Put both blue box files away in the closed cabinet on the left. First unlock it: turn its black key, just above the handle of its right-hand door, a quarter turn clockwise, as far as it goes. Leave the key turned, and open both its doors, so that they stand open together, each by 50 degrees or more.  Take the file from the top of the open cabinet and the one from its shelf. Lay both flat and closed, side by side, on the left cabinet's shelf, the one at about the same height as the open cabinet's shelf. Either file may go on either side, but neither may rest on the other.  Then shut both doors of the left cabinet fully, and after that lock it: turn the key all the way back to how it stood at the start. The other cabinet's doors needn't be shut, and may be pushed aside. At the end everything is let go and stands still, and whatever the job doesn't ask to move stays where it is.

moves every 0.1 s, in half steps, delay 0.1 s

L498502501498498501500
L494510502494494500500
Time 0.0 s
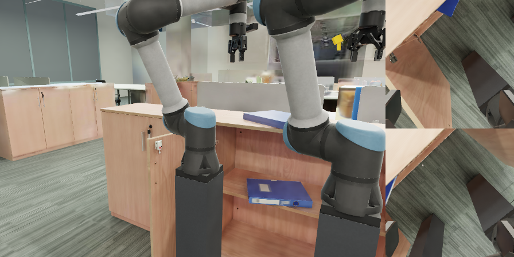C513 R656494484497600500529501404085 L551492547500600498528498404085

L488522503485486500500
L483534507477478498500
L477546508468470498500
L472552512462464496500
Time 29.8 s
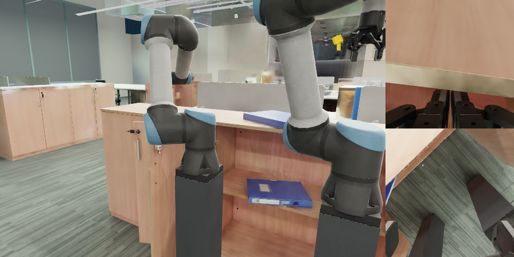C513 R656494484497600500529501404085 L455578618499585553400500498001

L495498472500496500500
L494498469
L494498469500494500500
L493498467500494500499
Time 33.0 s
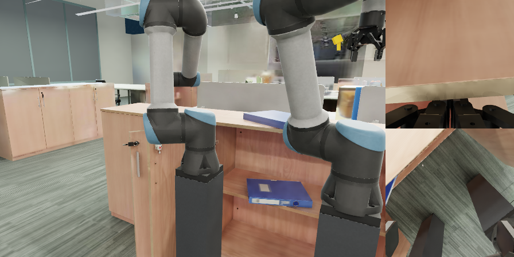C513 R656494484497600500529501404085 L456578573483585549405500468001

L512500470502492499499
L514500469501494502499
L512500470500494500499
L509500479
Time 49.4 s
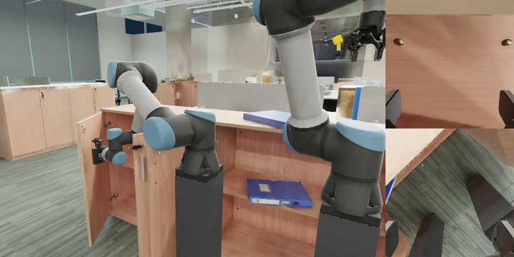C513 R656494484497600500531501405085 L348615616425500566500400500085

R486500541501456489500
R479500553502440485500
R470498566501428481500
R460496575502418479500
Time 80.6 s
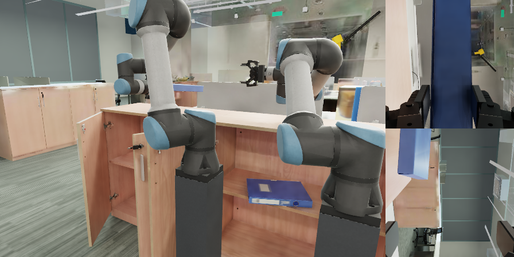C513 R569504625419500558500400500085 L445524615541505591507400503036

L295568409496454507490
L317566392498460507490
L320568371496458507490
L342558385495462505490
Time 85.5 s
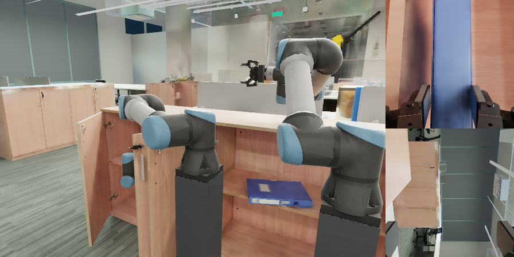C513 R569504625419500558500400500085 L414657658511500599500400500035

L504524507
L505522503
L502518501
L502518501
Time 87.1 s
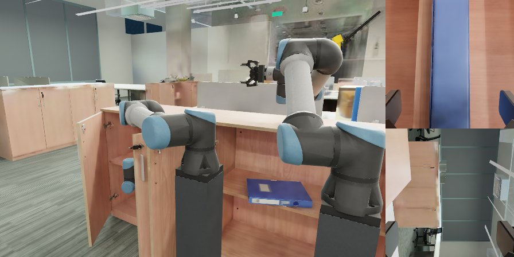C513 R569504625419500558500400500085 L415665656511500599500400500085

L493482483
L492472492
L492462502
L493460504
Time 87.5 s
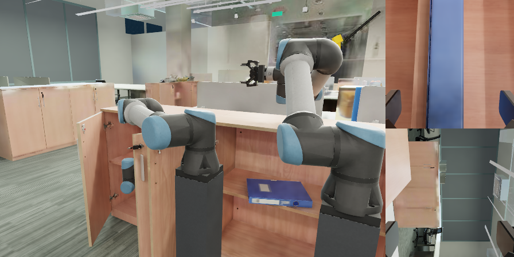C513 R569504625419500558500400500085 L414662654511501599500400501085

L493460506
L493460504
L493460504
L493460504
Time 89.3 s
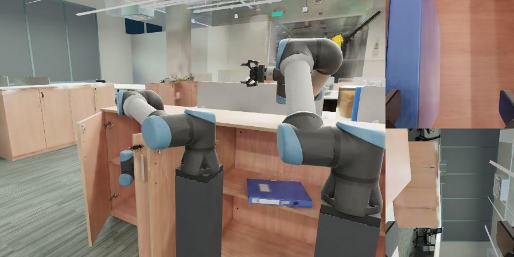C513 R569504625419500558500400500085 L413652655511501599500400501085

L505500532
L504504530
L506506529
L506510529
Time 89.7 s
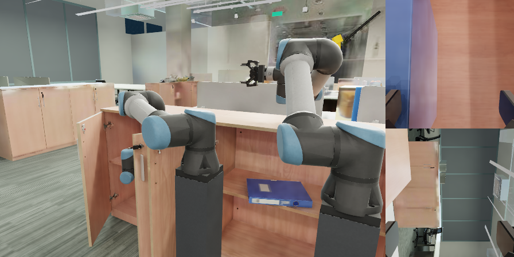C513 R569504625419500558500400500085 L413650661511500599500400500085

L508512529
L507512527
L507512527
L508512529
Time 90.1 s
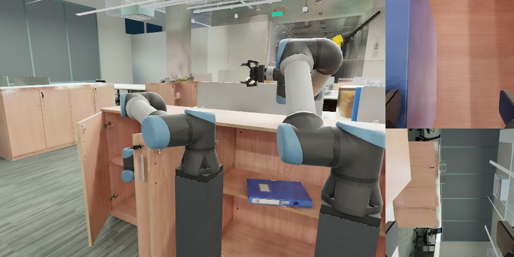C513 R569504625419500558500400500085 L414650667511500599500400500085

L508512529
L508512529
L506512521
L506512515
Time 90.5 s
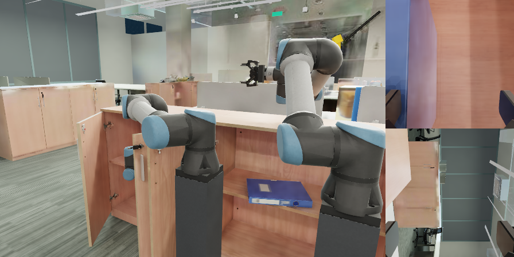C513 R569504625419500558500400500085 L414650672511500599500400500085

L503510495
L503508481
L501506479
L501498481496500499500
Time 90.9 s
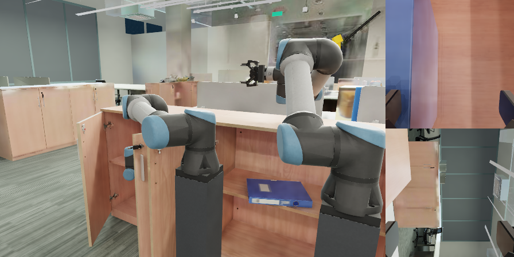C513 R569504625419500558500400500085 L415651671511500599500400500085

L499490480494500500500
L498482476490500501500
L496480478488500501500
L497478480486500502500
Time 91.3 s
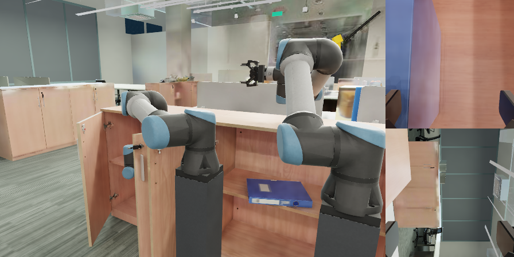C513 R569504625419500558500400500085 L414648667511506599500400506085

L499478480486500502500
L499480480486500502500
L497482482488500501500
L497490490494500502500
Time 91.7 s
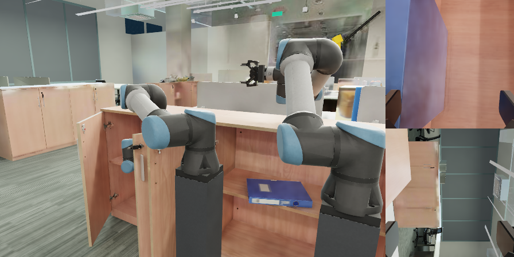C513 R569504625419500558500400500085 L414645664511515598501401515085

L499496496
hold
L501504498
hold
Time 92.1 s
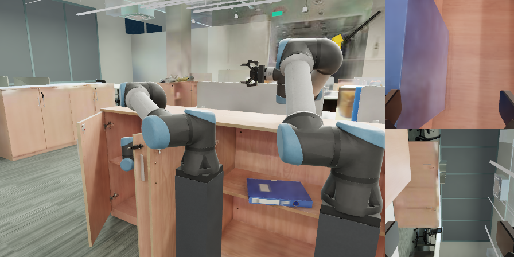C513 R569504625419500558500400500085 L414644663511515598502401515085

hold
R498502501498500501500
R490506501492504502500
R478512502483510507500
R465520499474516511500
R453530496464520514500
R447544488458526514500
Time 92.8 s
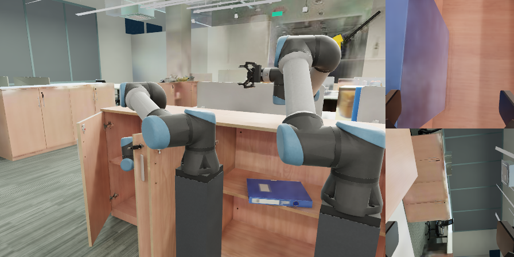C513 R564509625424505565507401515085 L414644663511515598502401515085

R444556476452530515500
R443572459450534514500
R447588442445538513500
R451602420442542509500
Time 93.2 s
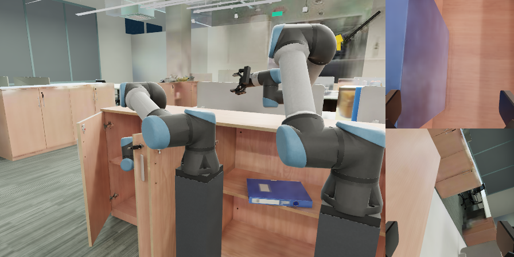C513 R554523619438522575521412543085 L414644663511515598502401515085

R461614395441544506500
R471620371444546501500
R488624348446546494500
R503622329450548491500
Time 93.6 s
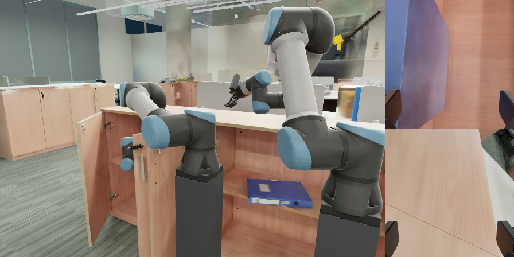C513 R549546597461550577538432563085 L414644663511515598502401515085

R520616314455546485500
R532606305460544482500
R546594303465542476500
R555578307470538475500
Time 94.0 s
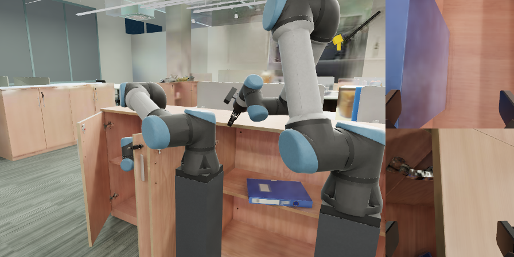C513 R554567562489573567551446567085 L414644663511515598502401515085

R563562319479534475500
R563548336483528476500
R559536358487524476500
R551524384490518480500
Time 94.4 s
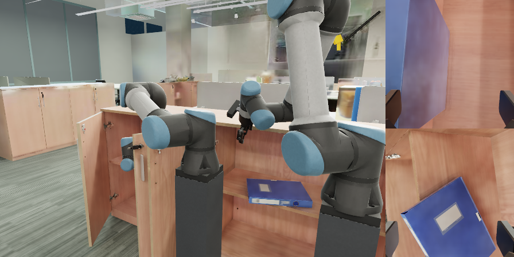C513 R566578530514581557555446564085 L414644663511515598502401515085

R539512415496514485500
R525506448497508490500
R510500476
R503498495
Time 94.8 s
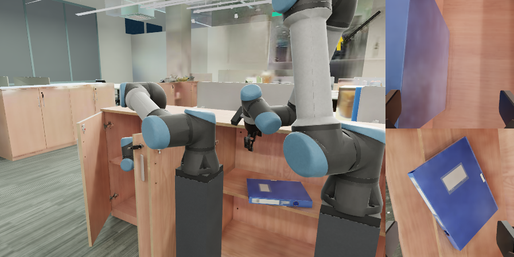C513 R571580519524581554555443562085 L414644663511515598502401515085

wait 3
R497498505
R497504519504498499500
R495510543507496496500
R493520566511496493500
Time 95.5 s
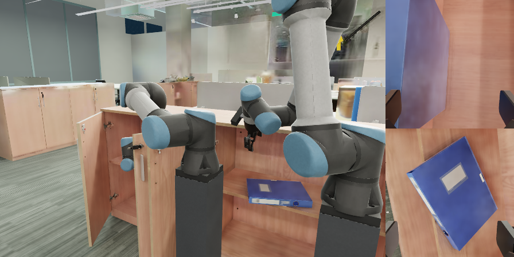C513 R571581522523580556553442561085 L414644663511515598502401515085

R492530585514494490500
R493544595515494488500
R492558602517492485500
R496574601519494485500
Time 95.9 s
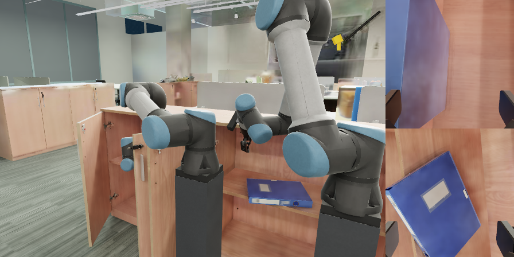C513 R569588538527572564547433557085 L414644663511515598502401515085

R501590595520494482500
R508606581520496482500
R514620567519496480500
R520630544519498480500
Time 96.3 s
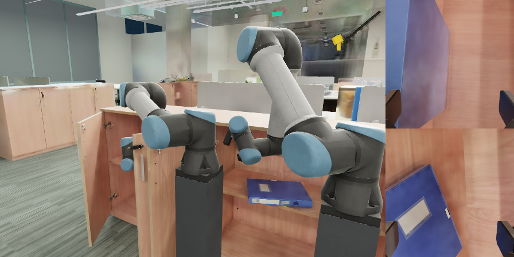C513 R570606554531560573536421549085 L414644663511515598502401515085

R527638524519498480500
R533642499519500480500
R538640479518502481500
R543634459516502481500
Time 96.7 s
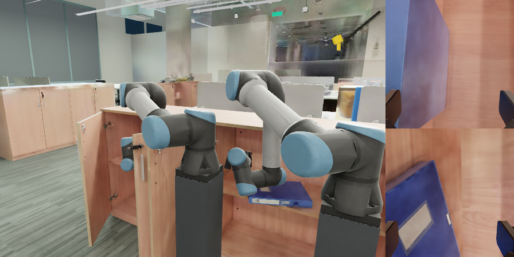C513 R575630555538546580526411539085 L414644663511515598502401515085

R545624444514502484500
R544612434513502486500
R542596433511504489500
R537578438509504489500
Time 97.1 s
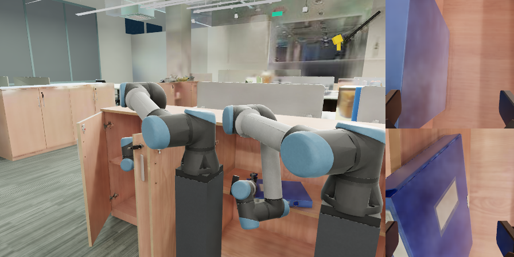C513 R582651545543535583518406530085 L414644663511515598502401515085

R530558450506504492500
R518536468503502495500
R508516485
R503506495
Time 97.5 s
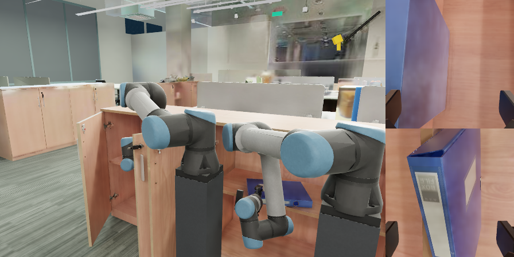C513 R586658538545531584515405527085 L414644663511515598502401515085

hold
hold
hold
hold
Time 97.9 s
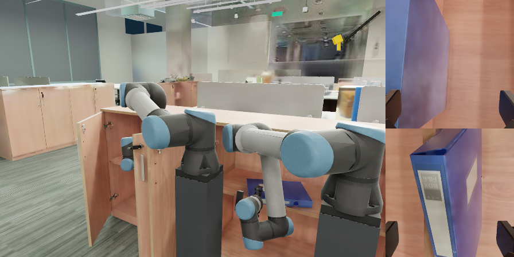C513 R586659538545531584515405527085 L414644663511515598502401515085

hold
R503504510504500499500
R508512531513498494500
R517522553524498489500
R526528563533498483500
R532526558535500482500
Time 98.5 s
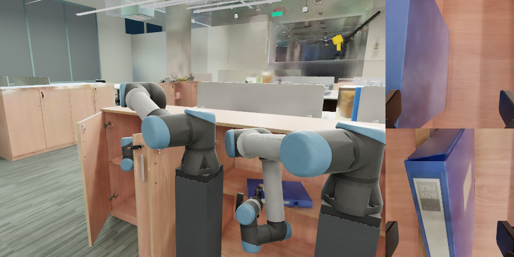C513 R589662546546517587509402515085 L414644663511515598502401515085

R532518543530502481500
R525510524522502488500
R511504509511502493500
R502502501
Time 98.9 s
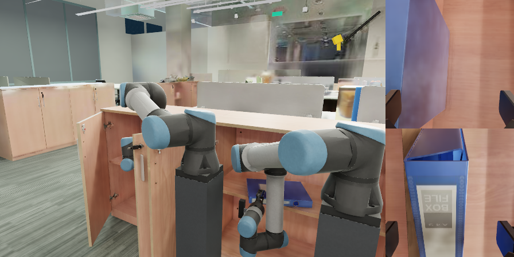C513 R594664551547500588500400500085 L414644663511515598502401515085

hold
hold
hold
R500500500500500500460
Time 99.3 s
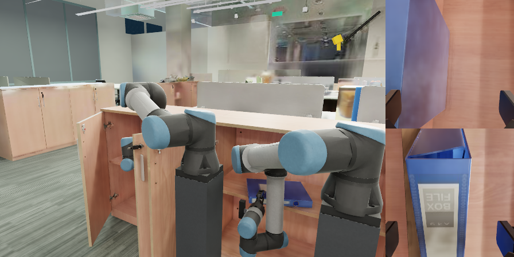C513 R593664551548500588500400500085 L414644663511515598502401515085

R500500500500500500460
R500500500500500500460
R500500500500500500460
R500500500500500500460
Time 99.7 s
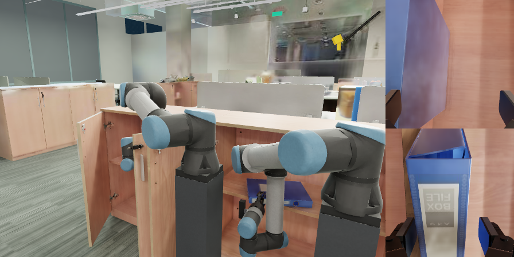C513 R593664551548500588500400500044 L414644663511515598502401515085

R500500500500500500460
R500500500500500500467
R500500500500500500466
R500500500500500500466
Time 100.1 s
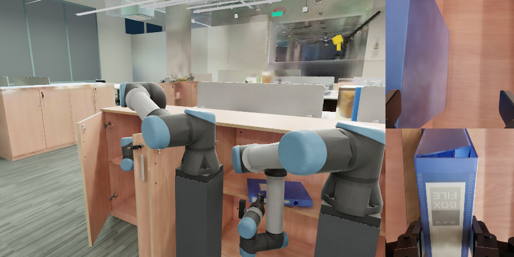C513 R593664551548500588500400500034 L414644663511515598502401515085

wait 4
R500488500
R500478500
R501468502
R499464502
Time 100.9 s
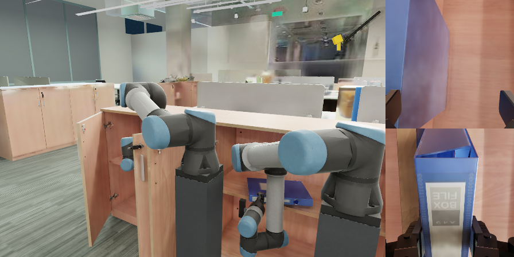C513 R594662551548500588500400500034 L414644663511515598502401515085

R499466502
R499472502
R499482504
R499488504
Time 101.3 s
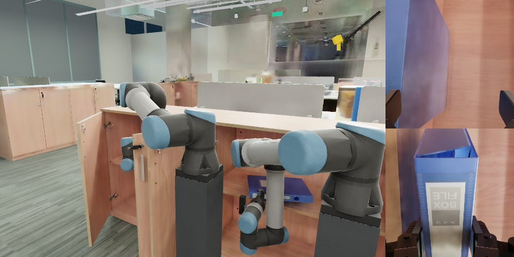C513 R594658551548500588500400500034 L414644663511515598502401515085

R499492504
R499494502
R499494502
R501496502
hold
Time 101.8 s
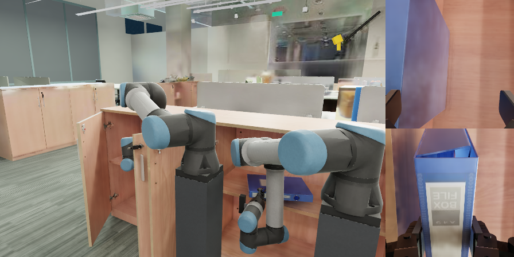C513 R593657551548500588500400500034 L414644663511515598502401515085

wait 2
R497494505498498501490
R487478520495496504490
R474456540491494506490
R460434559486492510490
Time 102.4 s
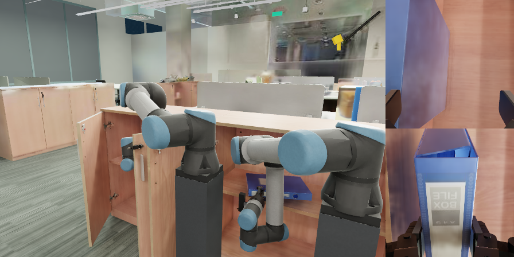C513 R591654555546503589502400503034 L414644663511515598502401515085

R447416564482488511490
R438400562477486515490
R431388552474486518490
R430380534470488521490
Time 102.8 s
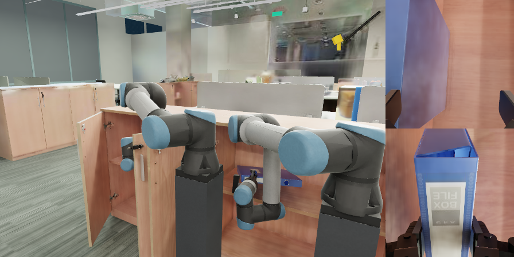C513 R581636566538519590510402517034 L414644663511515598502401515085

R433378506468488521490
R440382477466490522490
R446388448465492522490
R456398421465496522490
